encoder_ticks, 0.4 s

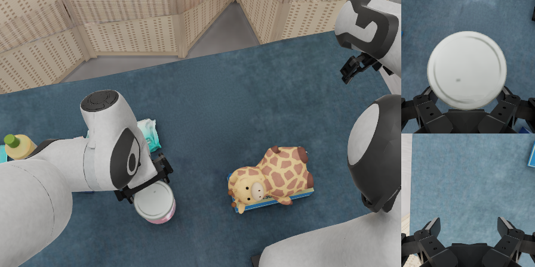R joints -4 -2 -32 -134 -1 133 90, 403 -546 207, 0 0 -100, -18 98 0, 85. L joints -36 -8 5 -157 -18 134 103, 269 43 118, -30 -9 -95, -26 96 -1, 81. Camera 15 -20 1012, 38 -10 -92, -26 -97 0
1997,2027,1687,519,2034,3557,3066,85,1636,1953,2106,265,1844,3577,3217,81

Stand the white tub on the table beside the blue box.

1997,2027,1687,519,2034,3557,3066,85,1609,2051,2079,353,1801,3576,3195,41
